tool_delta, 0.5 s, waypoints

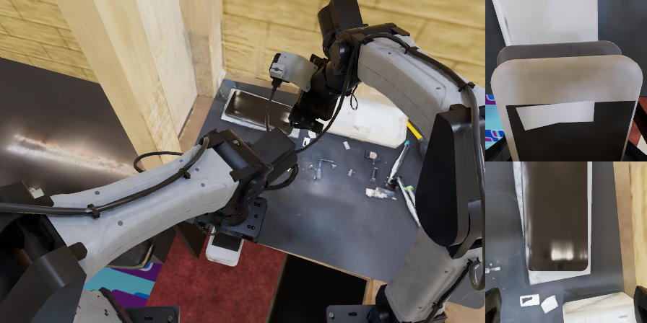R 118 617 410, -29 93 24, 35 -13 93, 93. L -22 639 168, -4 100 -3, 96 3 -28, 60. Camera 703, 0 91 42, 100 0 0

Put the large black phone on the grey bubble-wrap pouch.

R442493451502501500501 L573492503496503496460
